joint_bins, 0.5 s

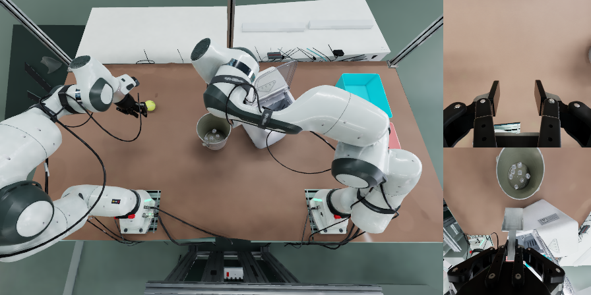R joints 57 29 5 -60 -16 67 -30, 357 -53 395, 0 -43 -90, 100 -2 1, 19. L joints -4 -21 -1 -144 -9 122 0, 413 457 273, 0 -12 -99, -1 -99 12, 45. Camera -31 43 1066, 32 1 -95, 0 -100 -1

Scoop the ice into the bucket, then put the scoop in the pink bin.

124 80 130 60 111 152 96 1 128 128 128 128 128 128 128 128
